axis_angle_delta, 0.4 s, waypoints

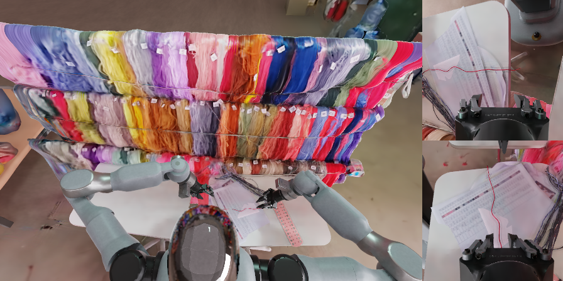R 335 -229 58, 4 53 -85, 100 -7 0, 27. L 362 18 61, 2 -42 -91, -3 91 -42, 62. Camera -94 -19 1076, 63 3 -77, 4 -100 0

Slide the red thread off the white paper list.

right position: 0.1 2.7 -4.9; gripper: 2.5
left position: 0.0 0.0 0.0; rotation: -0.74 0.35 0.57 0.1; gripper: 6.2
